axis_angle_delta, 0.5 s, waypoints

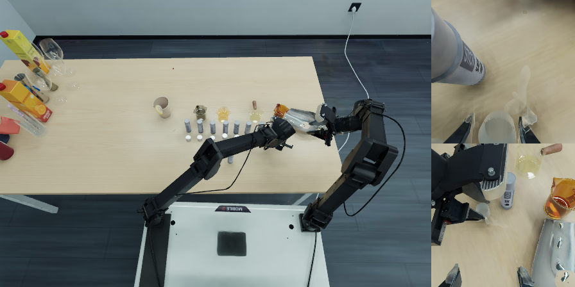R 345 -318 151, 26 71 -66, 94 -34 0, 44. L 361 -192 19, 50 -23 -84, -42 -91 0, 35. Camera -159 45 957, 47 3 -88, 3 -100 -1

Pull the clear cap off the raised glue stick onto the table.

right position: -0.3 -0.1 -0.3; rotation: -0.20 0.98 0.00 1.4; gripper: 4.4
left position: -0.4 0.1 4.5; rotation: -0.12 -0.96 -0.25 0.6; gripper: 3.7
